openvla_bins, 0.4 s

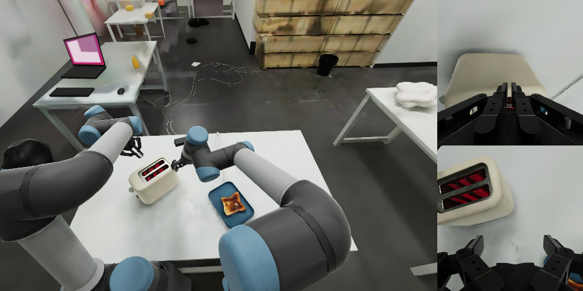R -161 103 892, -30 49 82, 85 -24 46, 85. L -418 48 974, 44 67 60, 62 -70 34, 8. Camera 973, -1 -66 -75

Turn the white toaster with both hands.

71 171 122 138 93 102 255 128 128 128 128 128 128 23
